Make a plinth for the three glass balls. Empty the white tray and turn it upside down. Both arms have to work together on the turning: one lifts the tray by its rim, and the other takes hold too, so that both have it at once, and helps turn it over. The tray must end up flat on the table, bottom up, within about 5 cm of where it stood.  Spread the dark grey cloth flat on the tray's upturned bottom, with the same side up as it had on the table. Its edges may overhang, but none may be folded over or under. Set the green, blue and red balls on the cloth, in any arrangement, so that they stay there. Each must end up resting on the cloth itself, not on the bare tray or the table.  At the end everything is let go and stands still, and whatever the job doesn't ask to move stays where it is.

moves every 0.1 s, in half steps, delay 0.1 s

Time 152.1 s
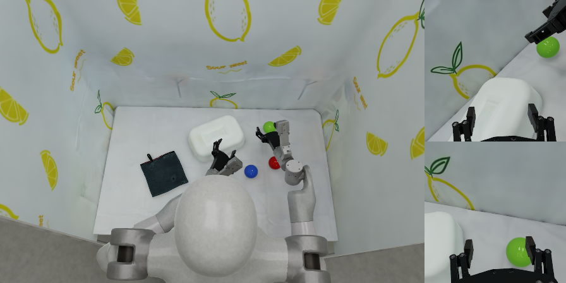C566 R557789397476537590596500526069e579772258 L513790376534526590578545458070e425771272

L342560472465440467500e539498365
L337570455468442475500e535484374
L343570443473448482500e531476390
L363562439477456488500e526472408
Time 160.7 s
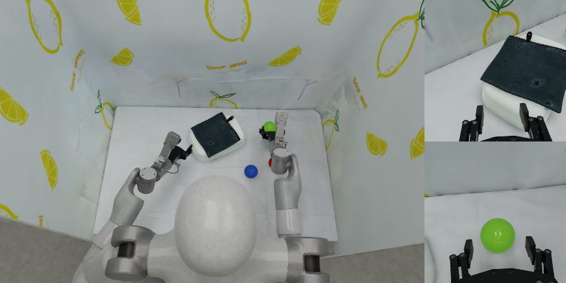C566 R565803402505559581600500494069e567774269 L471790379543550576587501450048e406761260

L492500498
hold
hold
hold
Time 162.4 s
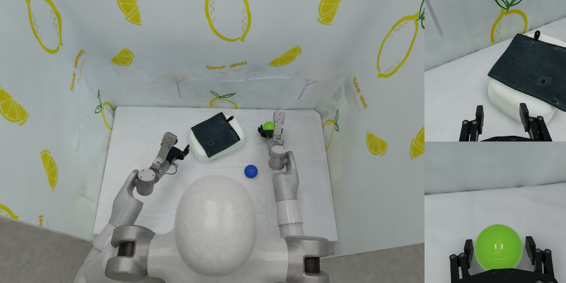C566 R565816410505559580600501494069e569773276 L469790379540550577589500454048e406761258

R504502502501500498475
R499500502500500500484
R500500500500500500486
R500500500500500500486
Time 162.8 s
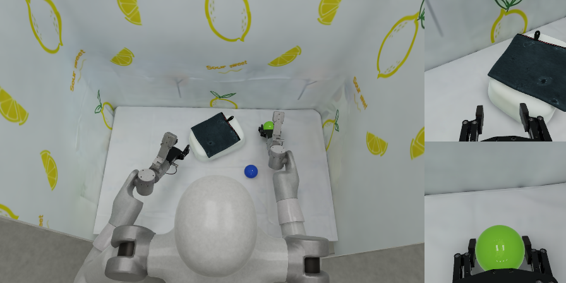C566 R566816410505559581600500494060e570772277 L469790379540550577589500454048e406761258

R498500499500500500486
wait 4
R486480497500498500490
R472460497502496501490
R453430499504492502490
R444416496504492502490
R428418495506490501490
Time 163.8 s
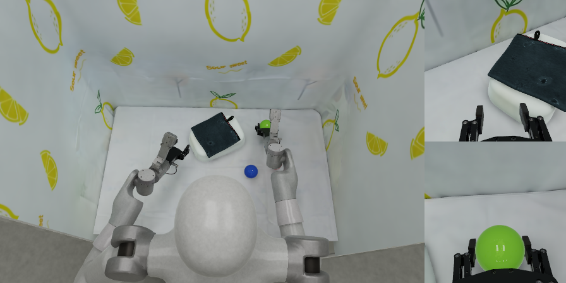C566 R559808409502559580600500497060e569772276 L469790379540550577589500454048e406761258

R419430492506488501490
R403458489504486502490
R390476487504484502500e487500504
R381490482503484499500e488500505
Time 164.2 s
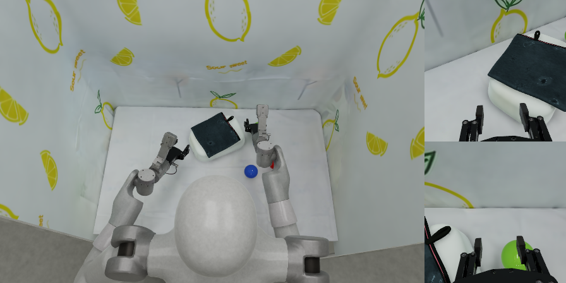C566 R538795407493556582600502507045e566773277 L469790379540550577589500454048e406761258

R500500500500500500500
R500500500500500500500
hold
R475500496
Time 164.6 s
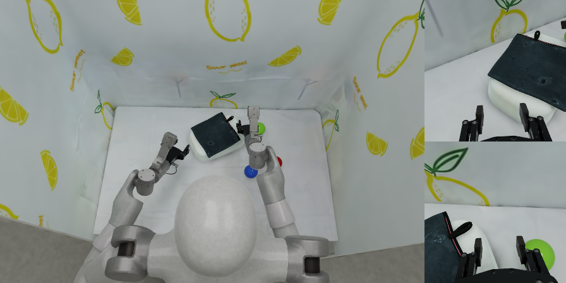C566 R534795406492556583600500509045e566773277 L469790379540550577589500454048e406761258

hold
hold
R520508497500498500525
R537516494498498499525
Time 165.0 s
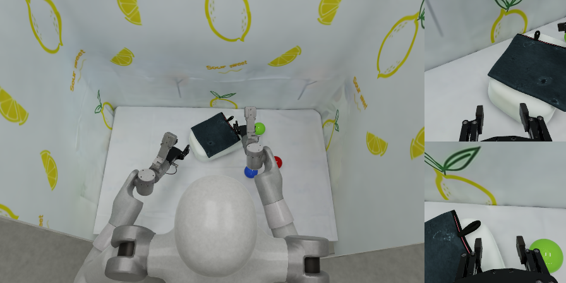C566 R533795406491556583599501510049e566773277 L469790379540550577589500454048e406761258

R566530489496498498516
R577534485496496498500
R582542488495498497500
R574544490495496497500
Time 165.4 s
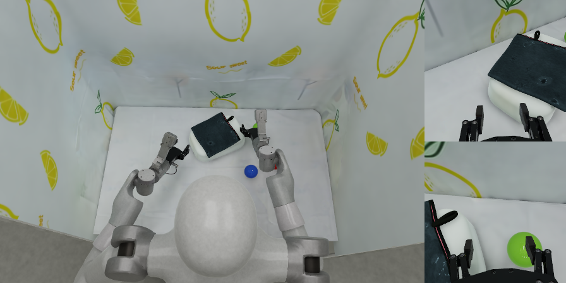C566 R544800404489557581599501513069e574772274 L469790379540550577589500454048e406761258

R552550504
R535556515
R511550523
R503544526
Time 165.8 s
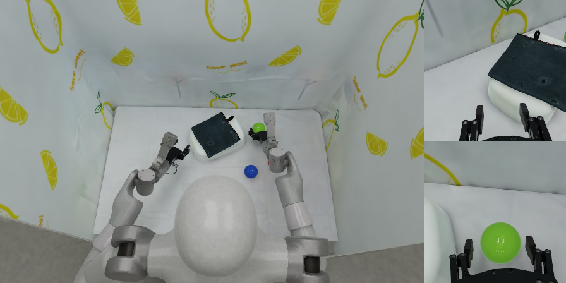C566 R553810405488559580599500514069e580771274 L469790379540550577589500454048e406761258

R496530521
R497520514
R498508508500500500475
R498502504500500500475
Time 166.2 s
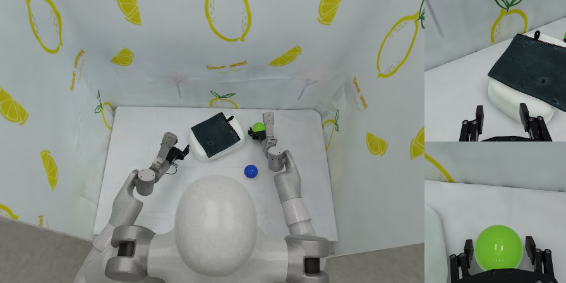C566 R553816409488559580599500514065e578770277 L469790379540550577589500454048e406761258

R499500502500500500484
R500500500500500500486
R500500500500500500486
R500500500500500500486
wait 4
R487478498500498500490
R475458496
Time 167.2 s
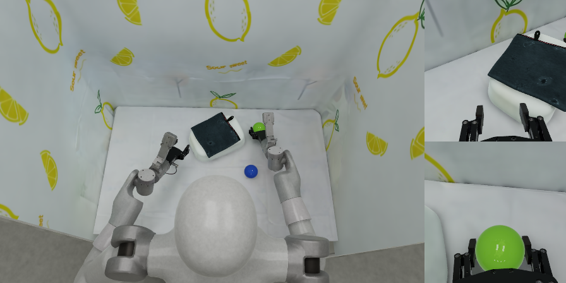C566 R553816409489559580599500515060e578770278 L469790379540550577589500454048e406761258

R456426498504494502490
R445412497504494502490
R432416497505492503490
R417426496507490504490
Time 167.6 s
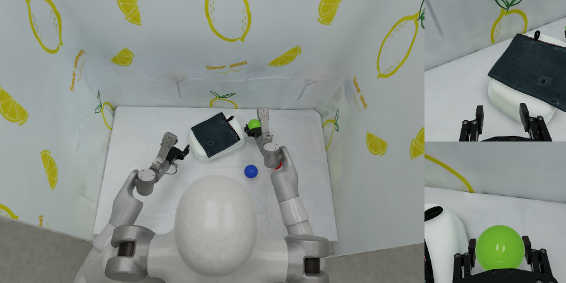C566 R545803407486559579598499518060e576771278 L469790379540550577589500454048e406761258

R399450492507488504490
R386468491507488504490
R378480488505486503490
R376482489505486503490
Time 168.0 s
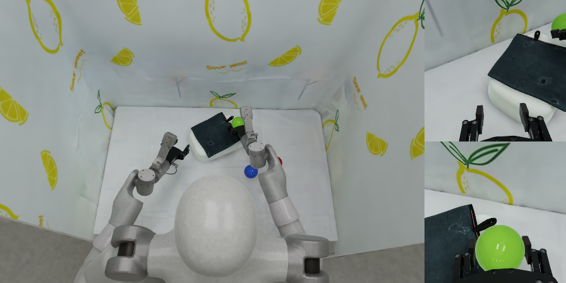C566 R524796405479556580597500526060e570772280 L469790379540550577589500454048e406761258

R378484490505488503490
R378484490507488504490
R400496494505488503490
R420508500504490502490e485492526
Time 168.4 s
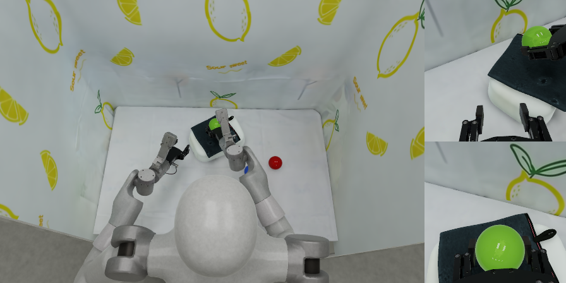C566 R500794402471553580594500534060e561772282 L469790379540550577589500454048e406761258

R456518507e501492525
R481520511
R499518511
R497510505
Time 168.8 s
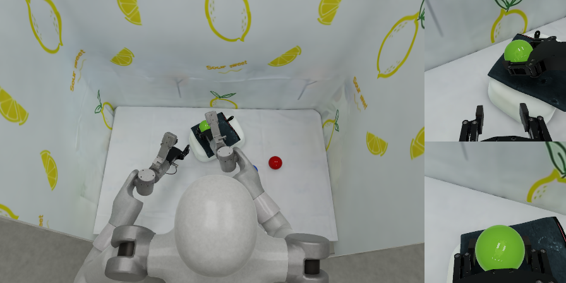C566 R492799403468552579593500537060e560771285 L469790379540550577589500454048e406761258

R497504501500500500514e512496511
R498504499500500500511e513496509
R502502501501498498509
hold
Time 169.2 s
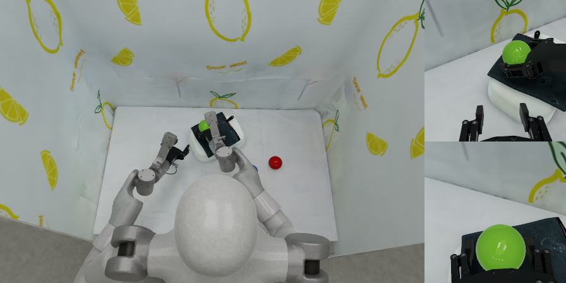C566 R491799404468551579593500537068e561770287 L469790379540550577589500454048e406761258

hold
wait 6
R505486491
R507472481
R514456467500502500500
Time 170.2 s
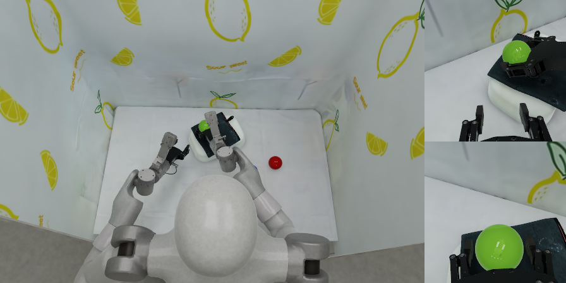C566 R492796402468552579593500538069e562771285 L469790379540550577589500454048e406761258

R521450459
R536464446499510502500e524512456
R552482437497518501500e522514439
R567510420496526500500
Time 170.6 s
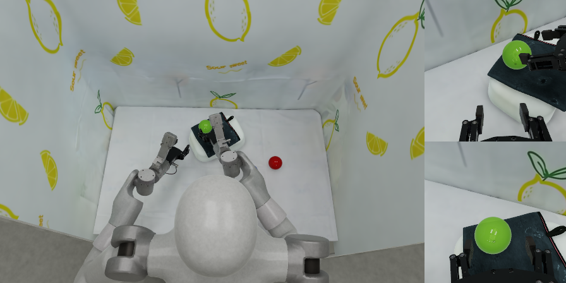C566 R498788394472552581594500533069e565772279 L469790379540550577589500454048e406761258

R576526411495532502500
R582542405492534503500
R584542404492534503500
R585542402493536501500
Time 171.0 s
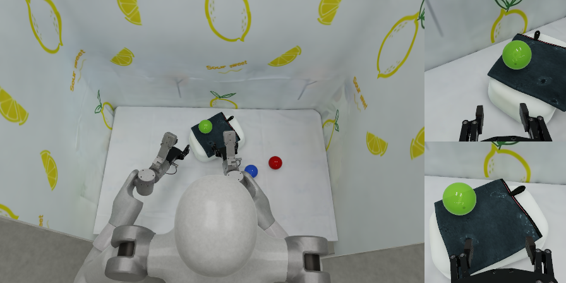C566 R514792378491554584599500511069e566774259 L469790379540550577589500454048e406761258

R585542402491536500500
R582542405491534500500e514476406
R583538407493534501500e516472414
R566532423493526501500
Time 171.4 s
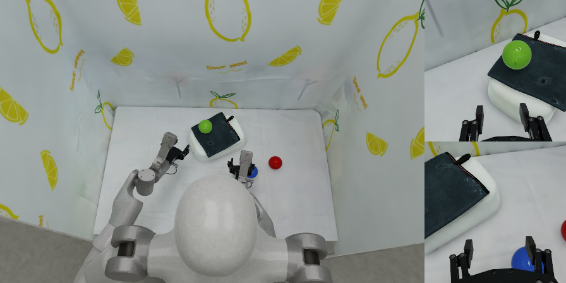C566 R532798360512557581599501484069e568771240 L469790379540550577589500454048e406761258

R552528437494520499500
R531514466498512499500
R510508485
R504500497
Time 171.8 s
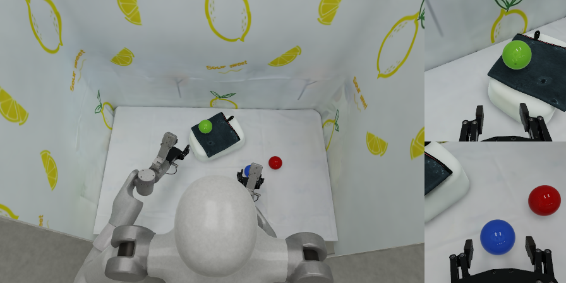C566 R540803350522559578596500473069e569768231 L469790379540550577589500454048e406761258

hold
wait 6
R503512508
R504524515
R503538524
